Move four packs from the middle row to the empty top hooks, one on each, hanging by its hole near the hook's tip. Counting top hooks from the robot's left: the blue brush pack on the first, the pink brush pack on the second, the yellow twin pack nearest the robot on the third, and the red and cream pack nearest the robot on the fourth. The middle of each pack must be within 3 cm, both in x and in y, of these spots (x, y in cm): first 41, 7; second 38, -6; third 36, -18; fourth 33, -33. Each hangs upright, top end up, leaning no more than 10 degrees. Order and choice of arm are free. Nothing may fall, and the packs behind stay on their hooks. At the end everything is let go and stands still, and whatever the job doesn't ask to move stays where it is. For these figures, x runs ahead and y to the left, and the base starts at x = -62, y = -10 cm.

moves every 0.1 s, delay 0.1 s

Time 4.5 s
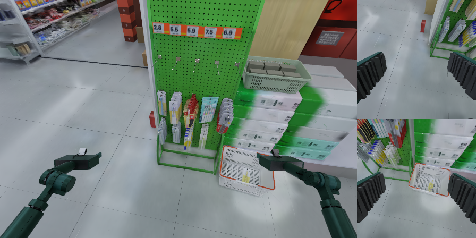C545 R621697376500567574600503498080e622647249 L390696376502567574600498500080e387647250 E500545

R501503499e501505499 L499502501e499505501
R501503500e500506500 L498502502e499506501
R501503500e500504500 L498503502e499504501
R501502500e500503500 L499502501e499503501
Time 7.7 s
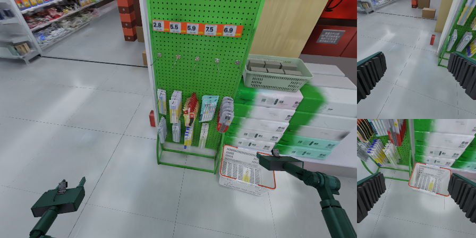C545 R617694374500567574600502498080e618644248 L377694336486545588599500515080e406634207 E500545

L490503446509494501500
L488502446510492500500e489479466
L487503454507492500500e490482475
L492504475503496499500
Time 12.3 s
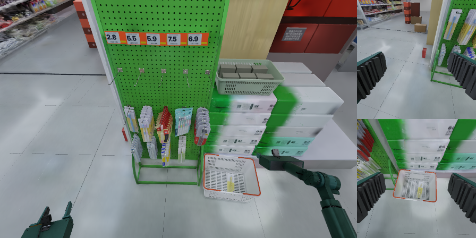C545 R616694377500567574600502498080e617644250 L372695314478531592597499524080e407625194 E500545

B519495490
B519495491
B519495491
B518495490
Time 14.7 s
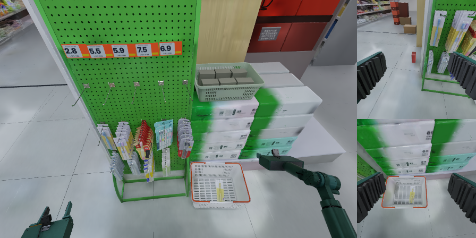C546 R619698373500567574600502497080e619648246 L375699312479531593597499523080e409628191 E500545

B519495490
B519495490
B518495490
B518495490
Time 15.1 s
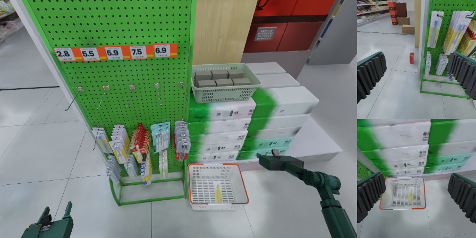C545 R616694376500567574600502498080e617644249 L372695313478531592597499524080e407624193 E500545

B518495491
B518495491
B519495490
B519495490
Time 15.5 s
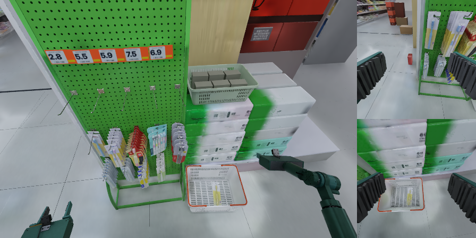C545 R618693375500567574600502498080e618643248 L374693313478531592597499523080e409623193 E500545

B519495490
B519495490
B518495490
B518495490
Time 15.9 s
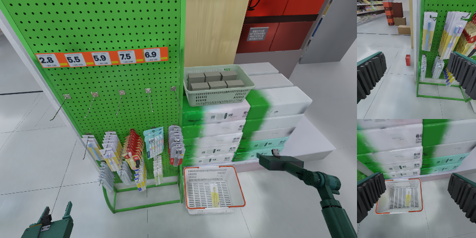C545 R617693379500567574600502498080e618643252 L373693317478531592597499523080e408623197 E500545

B518495490
B518495490
B519495490
B519495491
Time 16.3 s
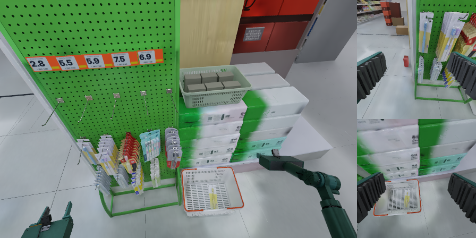C546 R617696376500567574600502497080e617646249 L373697315478531593597499523080e407626195 E500545

B519495491
B519495490
B518495490
B518495490
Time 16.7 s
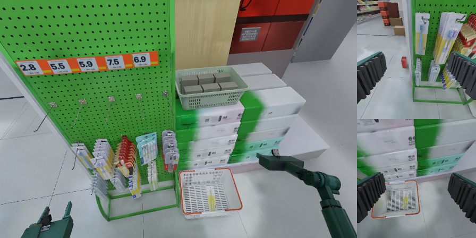C546 R620696372500567574600502498080e622646245 L377697309478531592597499524080e412626189 E500545

B518495490
B518495490
B519495490
B519495490
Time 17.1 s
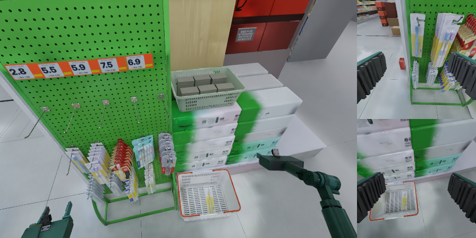C545 R619694378500567574600502498080e620644252 L375694315478531592597499524080e410624195 E500545

B519495490
B519495491
B518496490
B518496490
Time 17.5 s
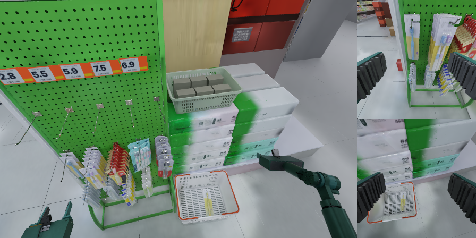C545 R620691375499567574600502499080e622641248 L377692311477531592597499524080e412621191 E500545

B513497493
B509498496
hold
hold
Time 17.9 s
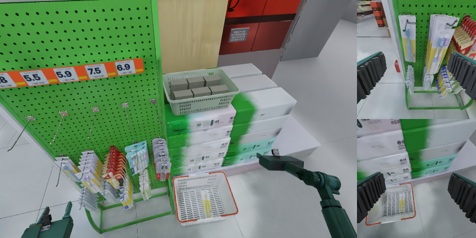C545 R619699374501567574600502496080e618649247 L375700315479531593598499522080e408629195 E500545

hold
hold
hold
E712514
E712514
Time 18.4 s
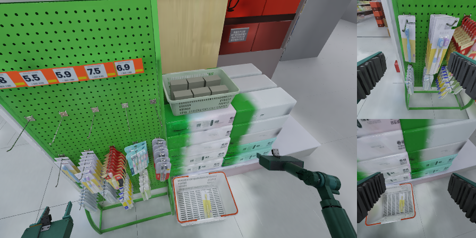C545 R619699374501567574600502496080e618649247 L375700315479531593598499522080e408629195 E505545

E664505
E594501
E524501
hold
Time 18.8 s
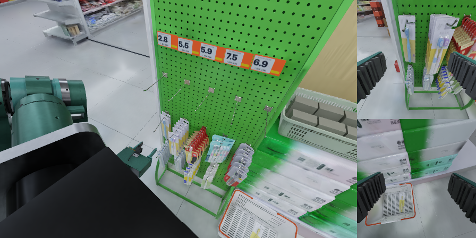C548 R685694261549567555573502432080e602644166 L462695376545531584588499453080e408624263 E542547

hold
L499505503
L498509506500502500500
L496519513501505500500
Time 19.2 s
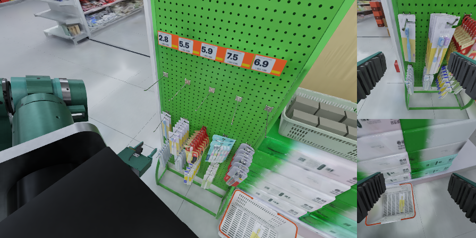C548 R685694260549567555573502432080e601644165 L462696377546531583588499452080e407625266 E542548

L493527520502507501500
L492535527502508501500
L491539532502509500500
L497533536502508500500e492518567
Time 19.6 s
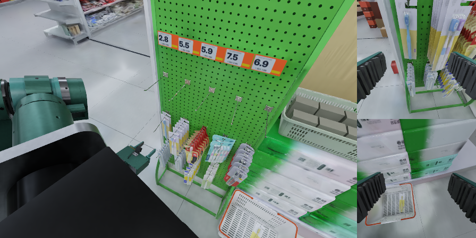C548 R685694260549567555573502432080e601644165 L459710385554530578582500443080e400632284 E542548

L504524538502506500500e504515561
L513513539502504500500
L519506539
L522502539
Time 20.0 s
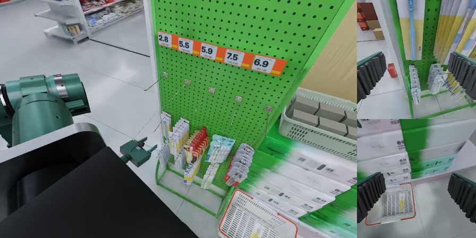C548 R685694260549567555573502432080e601644165 L461719401560528575578502437080e402638308 E542548

L524500538
L523500535
L521500533
L514499523
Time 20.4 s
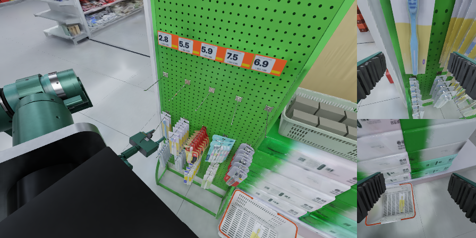C548 R685694260549567555573502432080e601644165 L471719417561528574577502436080e410641320 E542548

L509499514
L504501506
L502500501
hold
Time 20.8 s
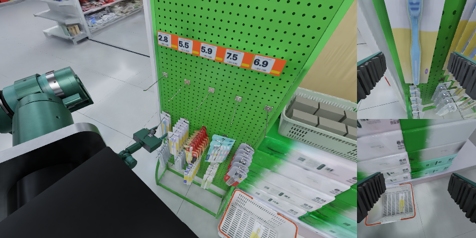C548 R685694260549567555573502432080e601644165 L474719422561528574577502436080e414642325 E542548

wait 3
L503501505
L507501510
L510499515499501500500
L512499517
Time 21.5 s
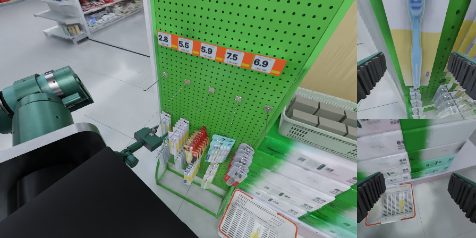C548 R685694260549567555573502432080e601644165 L476719425561528574577501436080e416642328 E542548

L511499515
L509499511
L505500505
L502500502
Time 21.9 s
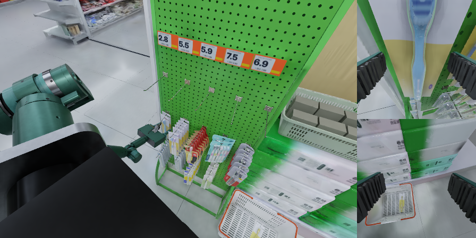C548 R685694260549567555573502432080e601644165 L480719430561529574577501436080e420641333 E542548

L500500500500500500495
L500500500500500500495
L500501500500500500493
L500500500500500500493
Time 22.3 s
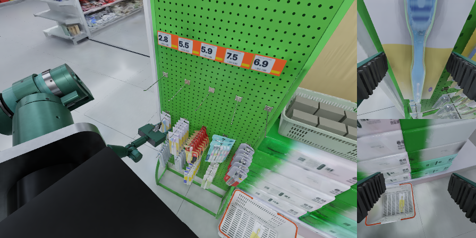C548 R685694260549567555573502432080e601644165 L480719431561529574577501436074e420641333 E542548

L500500500500500500493
L500500500500500500493
L500501500500500500493
L500501500500500500493
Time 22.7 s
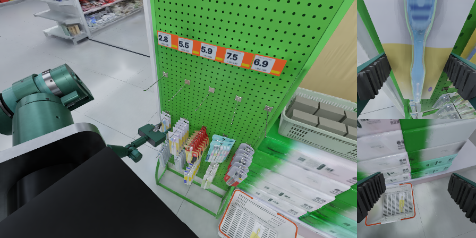C548 R685694260549567555573502432080e601644165 L480719431561528574577501436066e420641333 E542548

L500500500500500500493
L500501500500500500493
L500501500500500500495
L500501500500500500507
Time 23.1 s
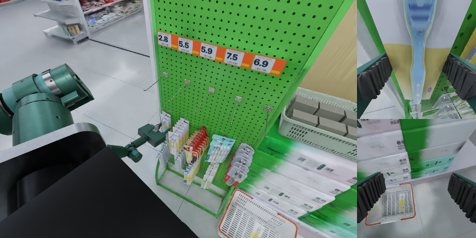C548 R685694260549567555573502432080e601644165 L480719430561528574577501436064e420641333 E542548

hold
hold
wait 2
L498498497
L496495494
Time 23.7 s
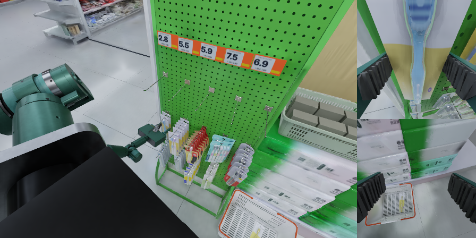C548 R685694260549567555573502432080e601644165 L480718430561528574577501436064e420642332 E542548

L493497487500497500500
L491499482500495500500
L489501476500493499500
L487502473500492499500
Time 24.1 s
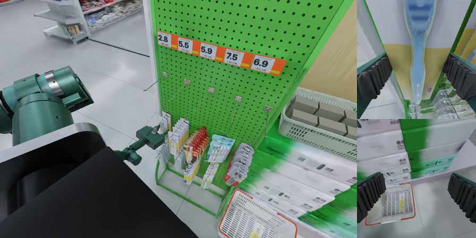C548 R685694260549567555573502432080e601644165 L477717425557528577580501440064e416642323 E542548

L487502472499492500500
L487502472500492500500
L488502472500492499500
L488502472499492499500
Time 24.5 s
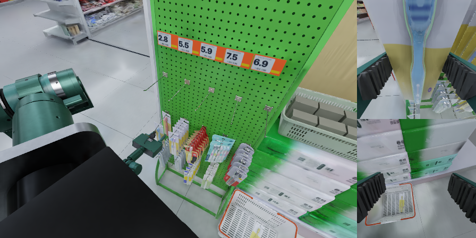C548 R685694260549567555573502432080e601644165 L472718413548528583587501450064e417643308 E542548

L490501477500493500500
L492500483500495500500
L494497488
L495496490
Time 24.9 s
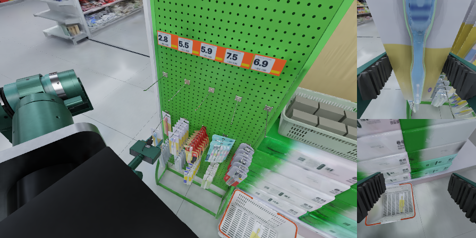C548 R685694260549567555573502432080e601644165 L468717404540528587591500458064e419642297 E542548

L494497487
L492498484
L489496480
L487494477
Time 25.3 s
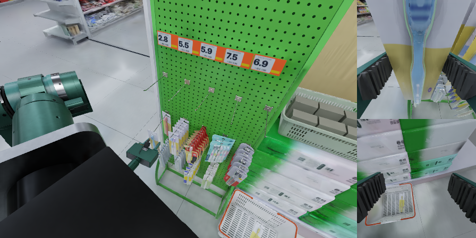C548 R685694260549567555573502432080e601644165 L464716398540528587591500458064e416640291 E542548

L490485484
L494475492500501500500e482488480
L495460496500502500500e479484476
L495449498
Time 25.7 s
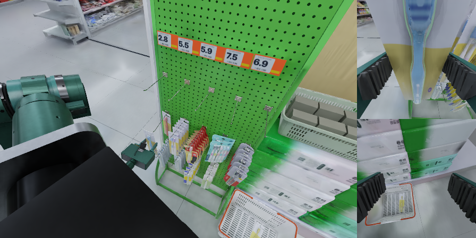C548 R685694260549567555573502432080e601644165 L461706393541528587590500457064e410635281 E542548

L495442500500502500500
L496438500500503500500
L495438499
L495437500501502500500
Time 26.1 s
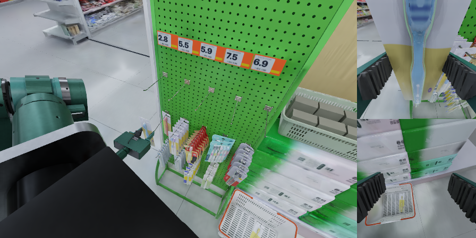C548 R685694260549567555573502432080e601644165 L460680393544528585589499454064e405627269 E542548

L496439500
L496440500500502500500
L497452500
L497463501500502501500
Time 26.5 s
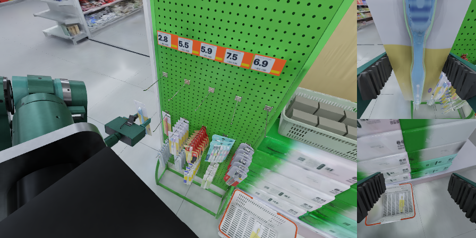C548 R685694260549567555573502432080e601644165 L458654393546528584588500452064e406622262 E542548

L502475507
L506485512
L507492513e497511515
L506496513e492509517
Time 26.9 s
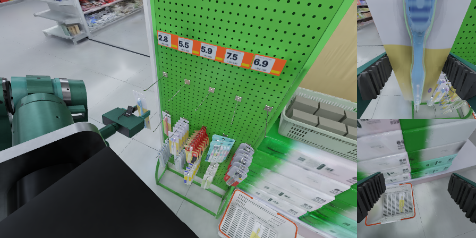C548 R685694260549567555573502432080e601644165 L459644396548529583587500450064e407624264 E542548

L505499510
L504499507
L502499504
Le495500502
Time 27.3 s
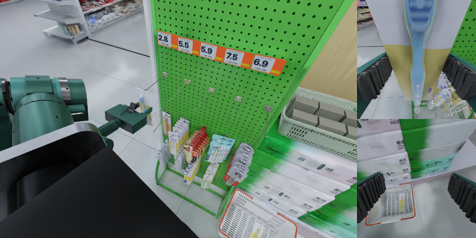C548 R685694260549567555573502432080e601644165 L461644400548528583587501450064e406627269 E542548

Le495499501
hold
hold
hold
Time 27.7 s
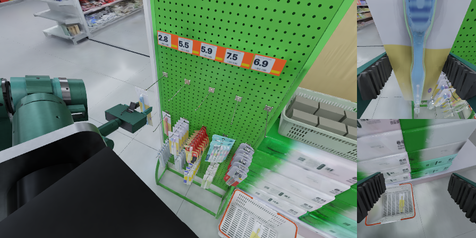C548 R685694260549567555573502432080e601644165 L461644400547529583587500450064e405627270 E542548

L503500503
L505498506501500499500
L505499507
L504500506e492503510
L503500506e489502510
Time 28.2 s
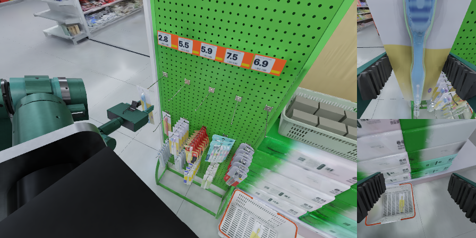C548 R685694260549567555573502432080e601644165 L463643402548527583587500450064e406629272 E542548

L503501506
L503502506
L503503505
L502502502
